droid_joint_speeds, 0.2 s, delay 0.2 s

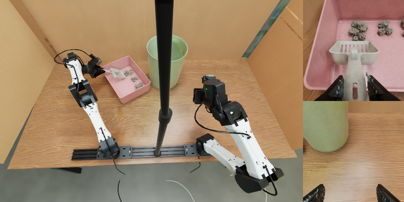R joints 23 41 61 -57 18 15, 223 -211 309, 81 -1 -58, -1 -100 0, 50. L joints 26 149 145 -76 53 80, 532 362 139, 44 -68 -58, -85 -53 -2, 21. Camera -189 48 909, 51 -2 -86, -3 -100 0

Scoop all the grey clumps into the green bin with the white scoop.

[0.00, 0.00, 0.00, 0.00, 0.00, 0.00, 0.45, -0.17, 0.08, 0.13, 0.09, -0.04, -0.23, 1.00]
